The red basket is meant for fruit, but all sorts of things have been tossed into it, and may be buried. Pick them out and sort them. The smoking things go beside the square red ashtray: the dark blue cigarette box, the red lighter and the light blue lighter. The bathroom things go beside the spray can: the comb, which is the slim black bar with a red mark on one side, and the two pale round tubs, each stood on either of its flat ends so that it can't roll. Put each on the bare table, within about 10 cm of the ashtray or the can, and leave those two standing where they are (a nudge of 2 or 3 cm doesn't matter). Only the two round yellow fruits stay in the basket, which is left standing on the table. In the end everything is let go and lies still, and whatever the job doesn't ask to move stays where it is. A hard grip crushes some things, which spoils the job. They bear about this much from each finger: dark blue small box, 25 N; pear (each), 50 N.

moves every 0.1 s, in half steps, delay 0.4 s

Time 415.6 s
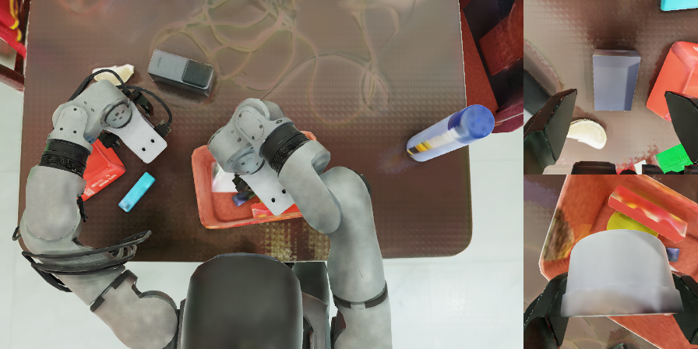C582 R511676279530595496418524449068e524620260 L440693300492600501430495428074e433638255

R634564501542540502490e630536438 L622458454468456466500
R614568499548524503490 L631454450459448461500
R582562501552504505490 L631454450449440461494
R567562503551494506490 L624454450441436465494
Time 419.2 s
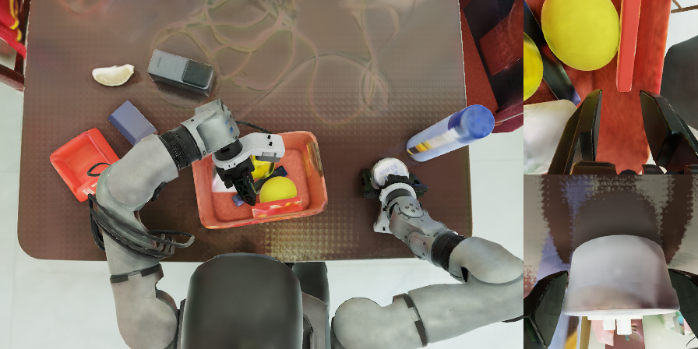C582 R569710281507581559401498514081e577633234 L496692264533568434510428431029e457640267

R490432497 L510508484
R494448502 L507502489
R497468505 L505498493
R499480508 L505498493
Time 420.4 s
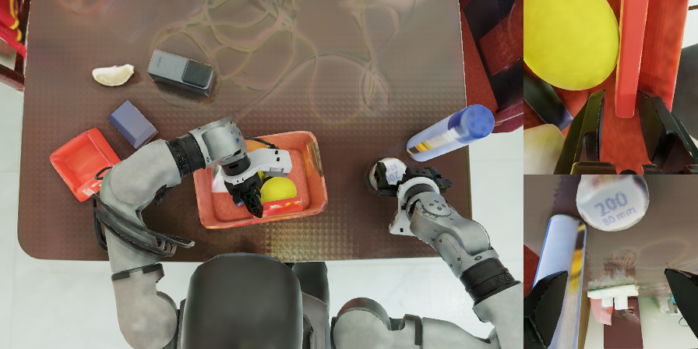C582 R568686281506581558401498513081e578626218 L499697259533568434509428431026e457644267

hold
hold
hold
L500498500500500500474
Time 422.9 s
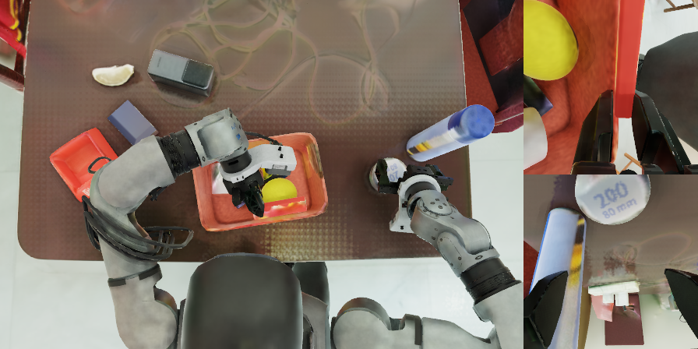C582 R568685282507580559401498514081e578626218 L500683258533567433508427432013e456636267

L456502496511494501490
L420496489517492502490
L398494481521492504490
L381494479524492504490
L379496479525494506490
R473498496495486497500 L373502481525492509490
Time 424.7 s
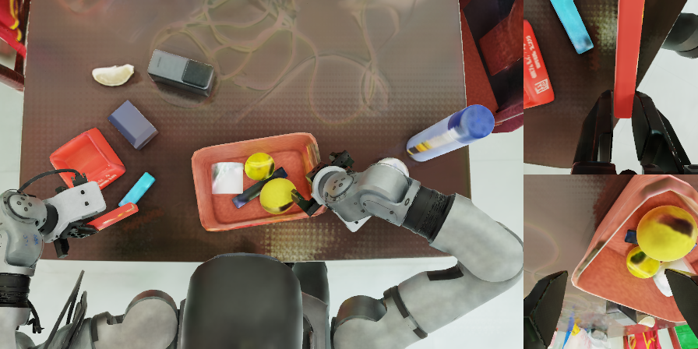C582 R522682276482595527430507429081e564620248 L423690251528595489544477413013e421634213

R428492503510458484500 L481570482501496504490
R463490509507480492500e458504505 L492554481
R484490512506494498500e487504503 L494546479494498502490
R499490511 L492528481494496499490
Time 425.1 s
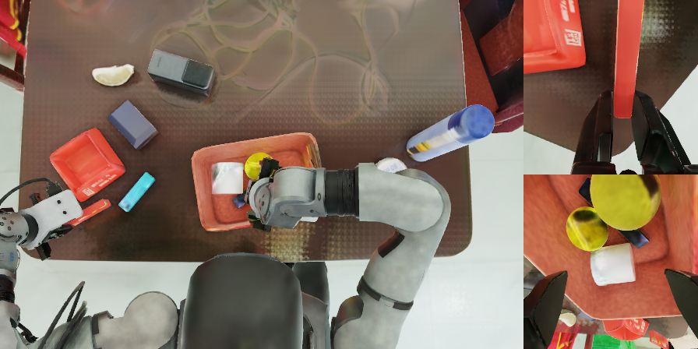C582 R498683271482596522477517404081e544621261 L409702253519598509550498414013e421633214

R499490508 L492516481494496499490
R499492506 L492508481494498502490
R499492506 L496508482494500502490
R499494506 L495508481493500501490
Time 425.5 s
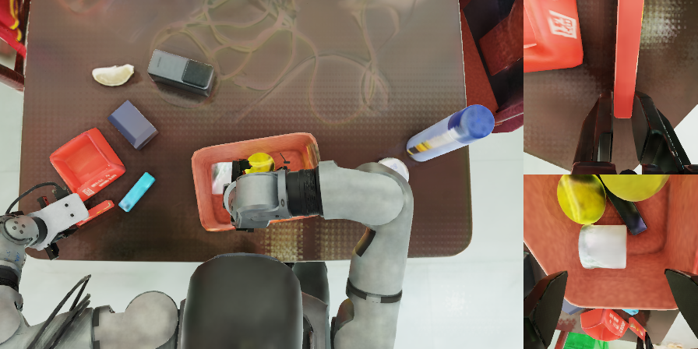C582 R491683271484596521491520402081e534621263 L408710253518598511551500414013e420634219

R500496503 L495508481494498502490
R500496503 L496506485
L498504491
L499502493
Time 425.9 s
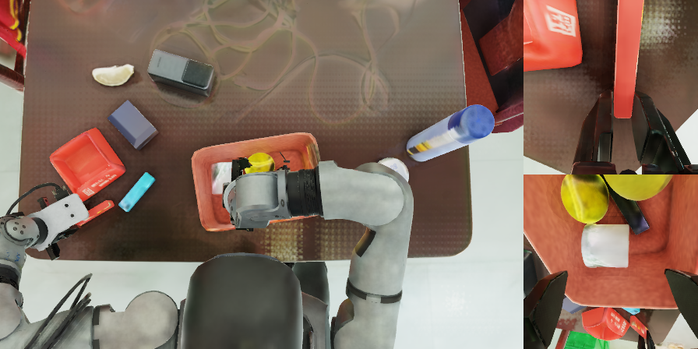C582 R491682271484596522491521403081e534621262 L408711253519598511552500414013e420634219

L499502493
L499502496
hold
R493522508500498500500 L500502497499500498518
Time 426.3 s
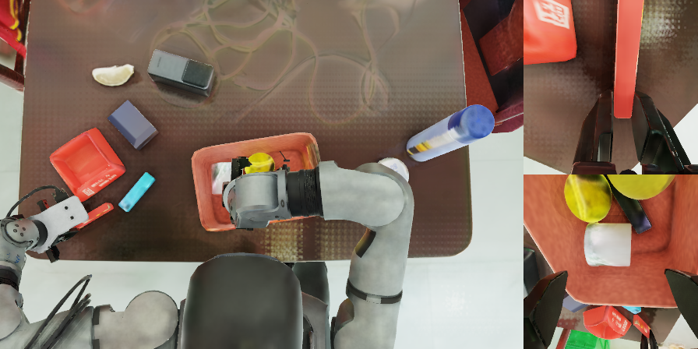C582 R491682272484596523491522403081e534621262 L407711252518598510552499415013e420634219

R485542517500494497500 L499502498499500498518
R479558525503492495500 L500500500500500500514
R478560530506492495500 L502496506
R486558527506496498500 L502478506
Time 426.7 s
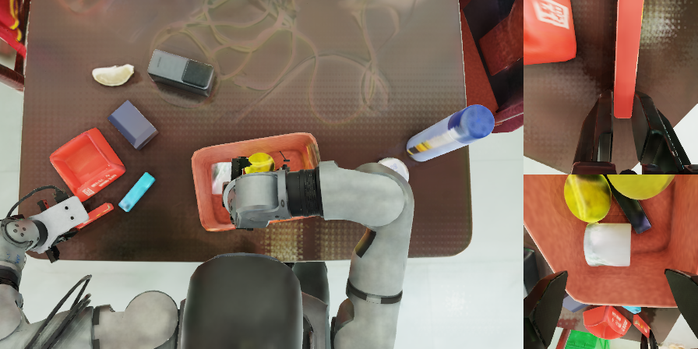C582 R491682272484596523492522403081e533622263 L407711252518598510552499415015e420634219

R491552525 L501458507
R494544518 L500436510496502495500
R494538515 L502422516493504491500
R496532511 L499424521495506494500
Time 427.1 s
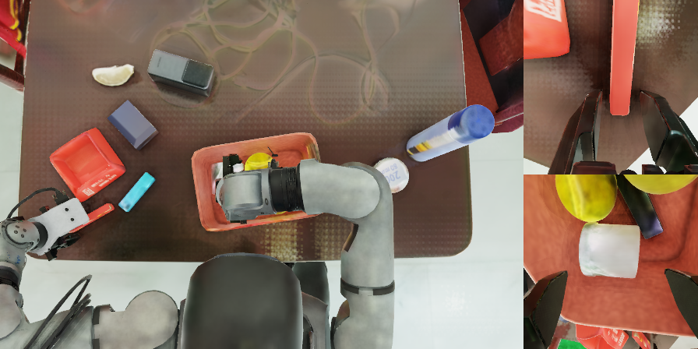C582 R487692275485596523497522403081e529628264 L407711251517598508552498415030e420634219

R496528508 L493430521
R498518504 L496456514
R499508506 L497478510e502490503
R500504503 L499492506e501490504
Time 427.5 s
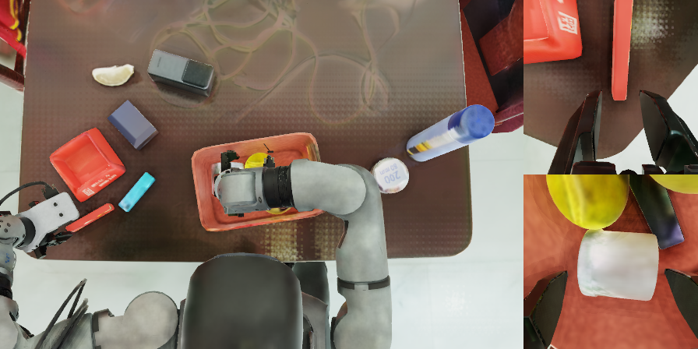C582 R486699278485596524497524403081e527633265 L407701252522597506551494414030e421633215

R501504502 L503494510
L502492516509502498500
L502496509
hold
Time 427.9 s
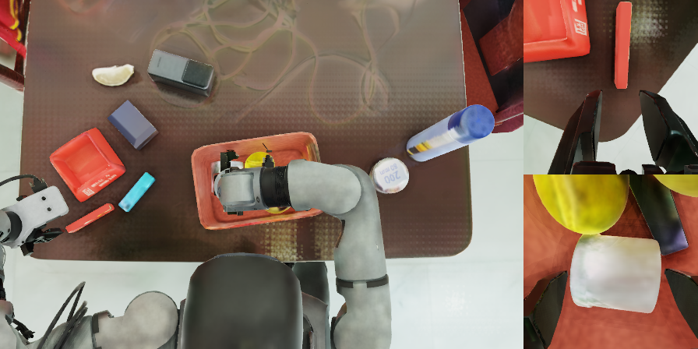C582 R486701278485596524497523403081e527635265 L406695253521598503551491414030e421632214

hold
hold
hold
hold
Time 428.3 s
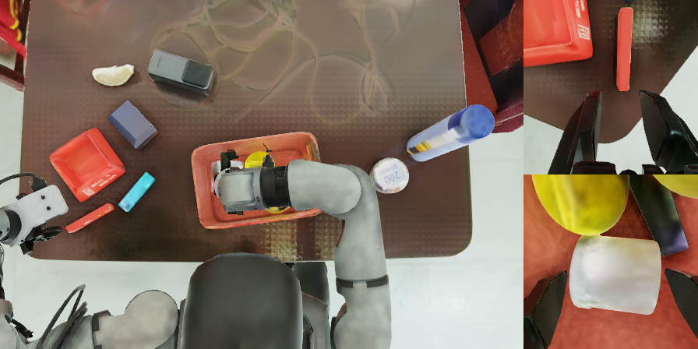C582 R486702278485596524497524403081e527635265 L407694254522597505550493413030e421631215

R500500500499500498460
R500500500499500498460
R500500500499500498460
R499500498500500500460
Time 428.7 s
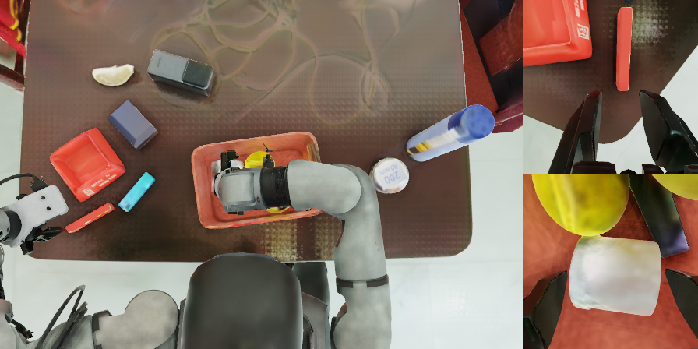C582 R486702279485596524497524403081e527635265 L407694254522597505550493414030e421631215

R499500498500500500460
R499500498497500500460
R499484498
R500468500
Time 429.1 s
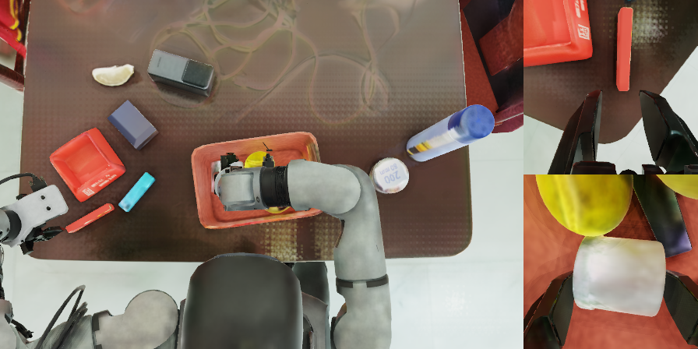C582 R486702279485596525497525403065e527635265 L407694254522597505550493414030e421631215

R498446501
R499432498
R498408497502498499490
R499392496503494495490
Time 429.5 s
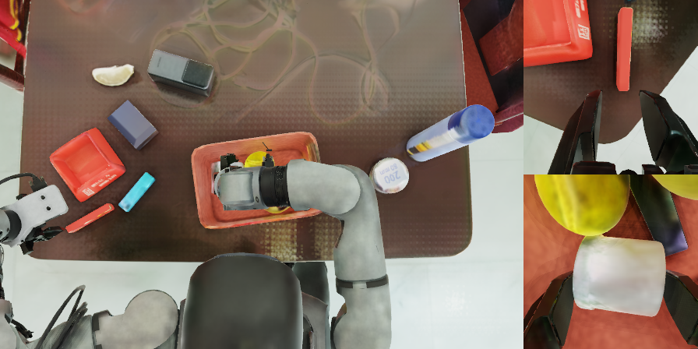C582 R486701279486596523497523403065e526634265 L407694254522597505550493414030e421631215

R499398496500498500490
R500412497497504505490
R500448500497506505490
R498476501
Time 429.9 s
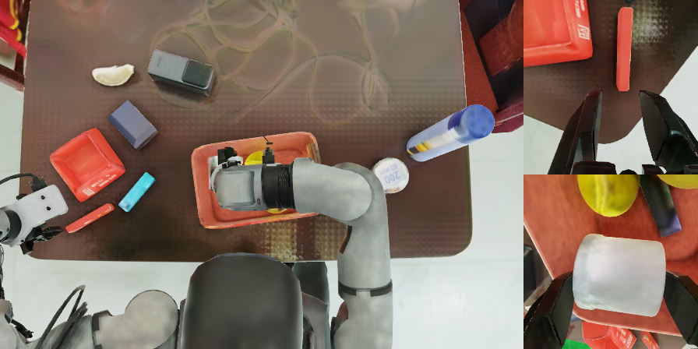C582 R486687279487596525498525403065e527625263 L407694254522597505550493414030e421631215

R498494501
R497494502
R498496504
R498496504
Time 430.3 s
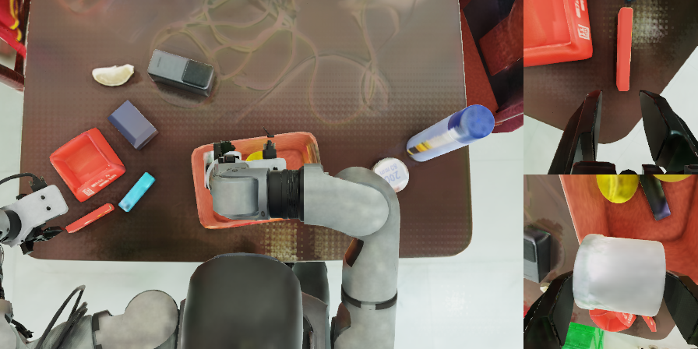C582 R486674279486596524498524403065e528616260 L407694254522597505550493414030e421631215

R498496504
R500496503
hold
hold
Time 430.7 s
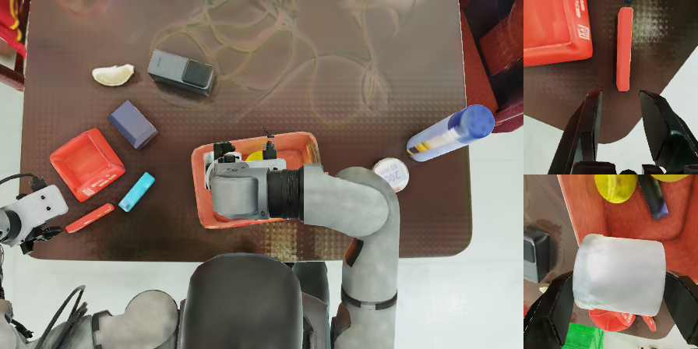C582 R486674279486596524497524403065e528616260 L407694254522597505550493414030e421631215

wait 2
R516502498484510505490
R531504494469520509490
R561504487452536520490
R578500479442546526490
R592492468439552536490
R589486458441552542490
R589482458452552549490e627520435
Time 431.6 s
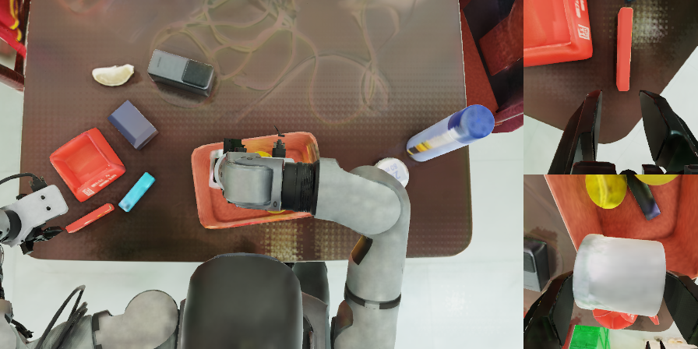C582 R490674279483598514487512402065e534617260 L407694254522597505550493414030e421631215

R580480457457550552490e615520416
R579480461464550557490
R581480461466552560490
R585480468471552564490
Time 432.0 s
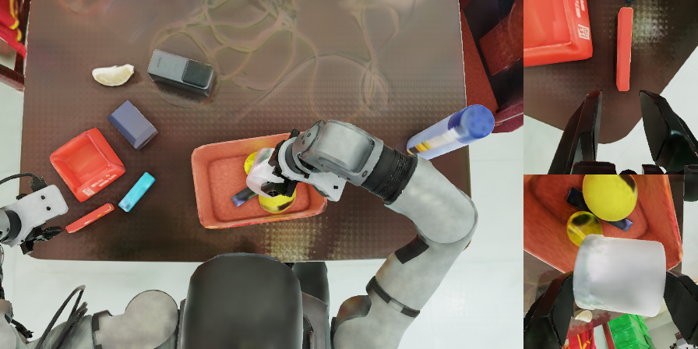C582 R509672277462592492453474416065e556621255 L407694254522597505550493414030e421631215

R586480473475552566490
R588486479478554566490
R593490485481560566490
R597500487480564565490
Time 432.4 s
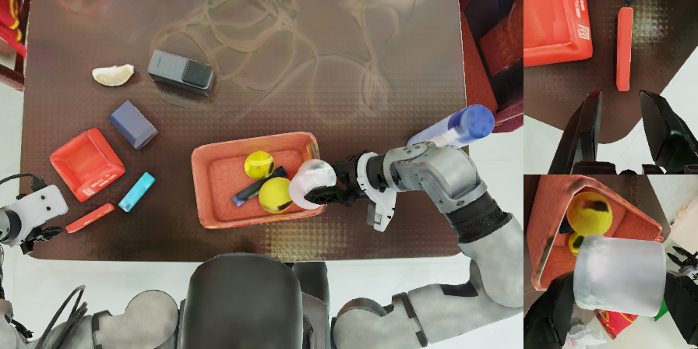C582 R525670271434575494441443442065e573624239 L407694254522597505550493414030e421631215

R601504492479568563490
R607518497475574556490
R612530500472580548490
R612550503468584533490
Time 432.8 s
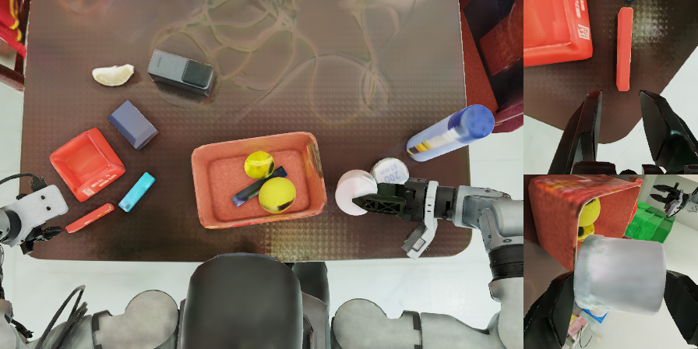C582 R543669266412545515452416474065e578625222 L407694254522597505550493414030e421631215

R613564504465588523490
R607580507464586506490
R600592507463584491490
R579594503470574478490
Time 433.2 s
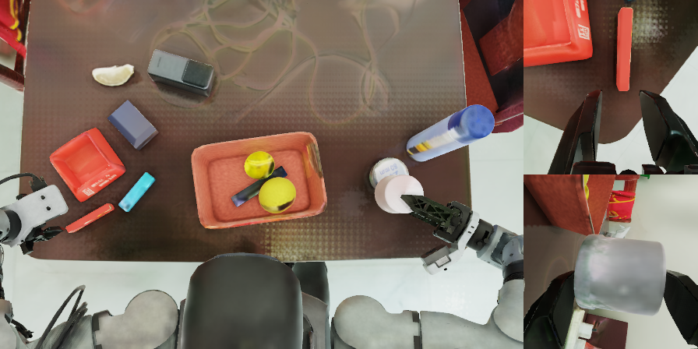C582 R563673265418520553481402507065e579628222 L407694254522597505550493414030e421631215

R560596498476566473490
R535584493485546481490
R523570487491528489490
R515556483493514495490e506534501
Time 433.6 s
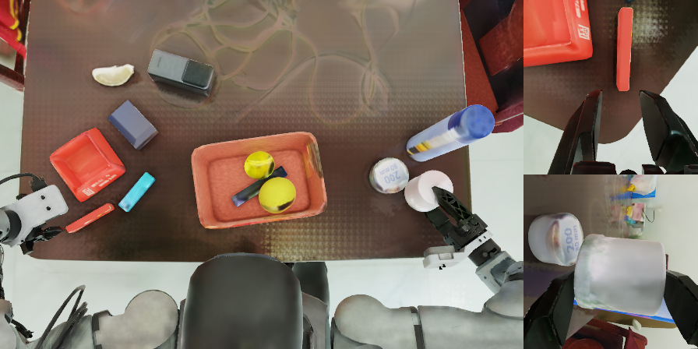C582 R579687266451533581491406533065e580632224 L407694254522597505550493414030e421631215

R515542483495508497490e505530496
R512518496
R504502505
R507504489
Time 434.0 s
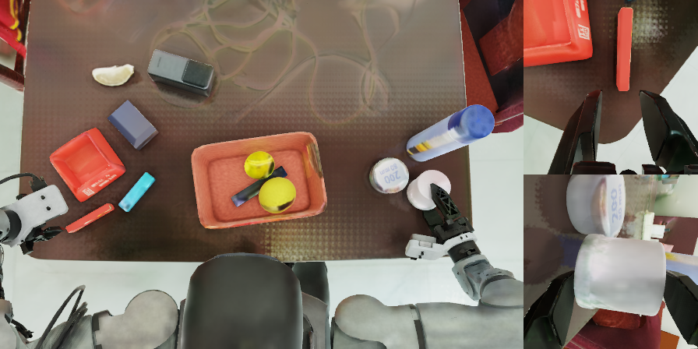C582 R583700267474543586492410542065e580635225 L407694254522597505550493414030e421631215

R507506487
R506508485
R506508485
R504506486
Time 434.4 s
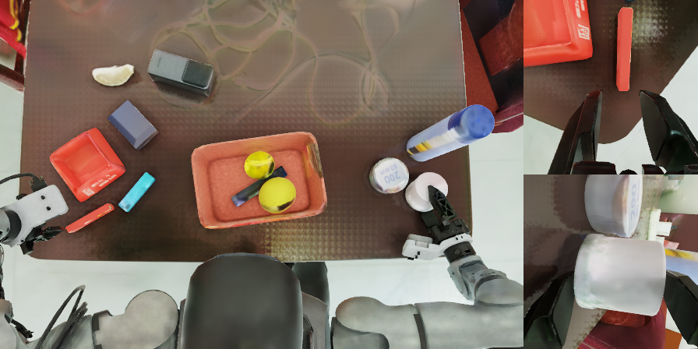C582 R584703267476543587491410542065e580638224 L407694254522597505550493414030e421631215

R503504490
R501502494
R502500496
hold
hold
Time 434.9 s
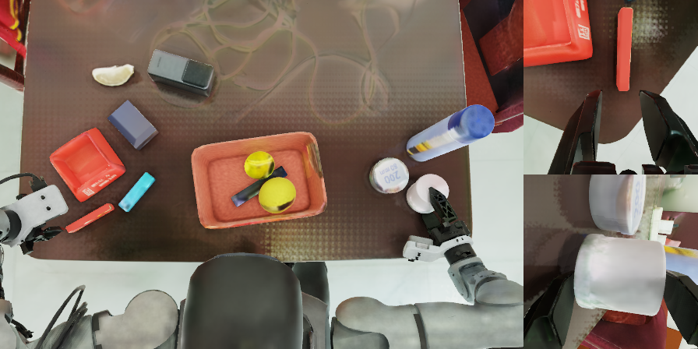C582 R584704266477544587491410543065e581638224 L407694254522597505550493414030e421631215

hold
hold
R500500500500500500518
R500500500500500500518
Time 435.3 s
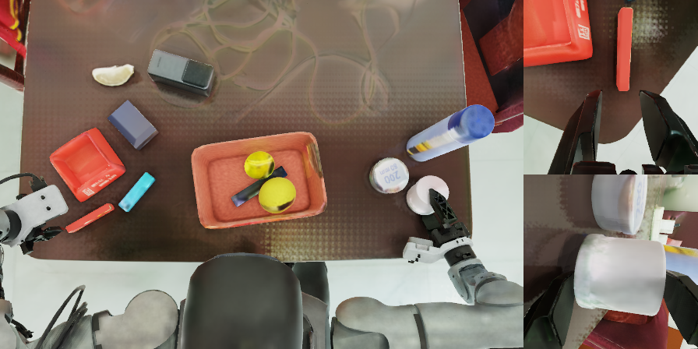C582 R584704265477545587492411544065e581638224 L407694254522597505550493414030e421631215

R500500500500500500515
hold
R493492482
R490480465
R464460457507478509500
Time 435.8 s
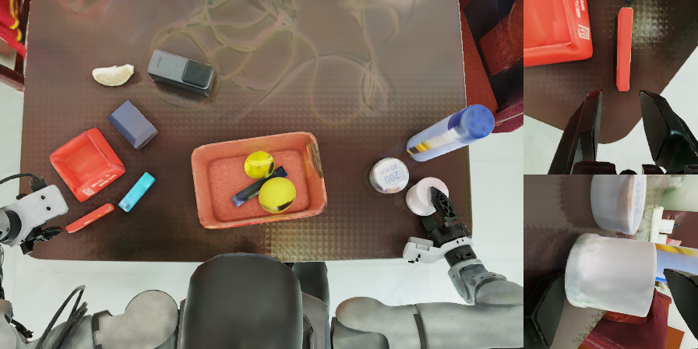C582 R584704265477544587492410544080e581638224 L407694254522597505550493414030e421631215

R442446462514456517500
R407424477522434511500
R388406487526422500500
R371408498526412487494
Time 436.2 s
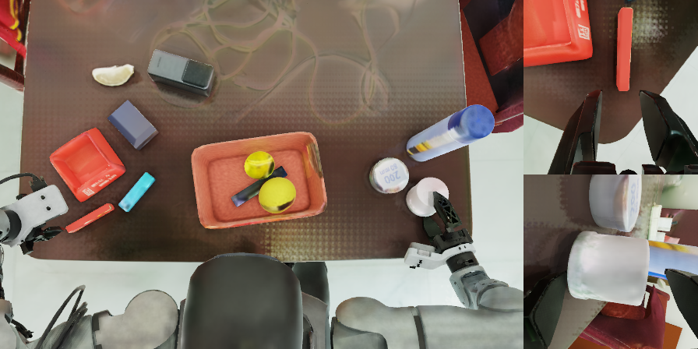C582 R584701262477543587491410542081e580635222 L407694254522597505550493414030e421631215

R368422500519408479494
R378442500515408470491
R386454501511410466494
R397470502509410463493
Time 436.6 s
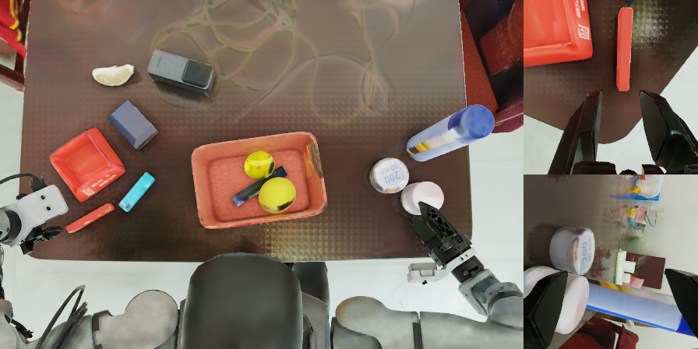C582 R570686260445530578481405524080e579628219 L407694254522597505550493414030e421631215

R406476503509412460495
R414488504510412458493
R420492505513414459495
R428502509518414458494
